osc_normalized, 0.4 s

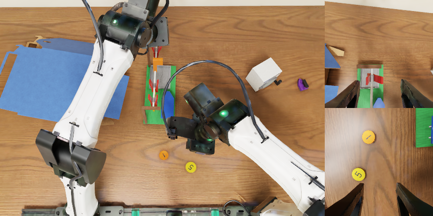R 214 -46 113, -4 28 -96, 99 -13 -8, 39. L 474 55 258, 54 -20 -82, -3 -98 22, 50. Camera 53 36 883, 32 0 -95, 0 -100 0

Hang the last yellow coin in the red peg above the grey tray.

[-0.218, -0.009, -0.040, -0.441, 0.046, -0.032, 0.17, 0.000, 0.001, -0.002, 0.000, 0.000, 0.000, -0.08]
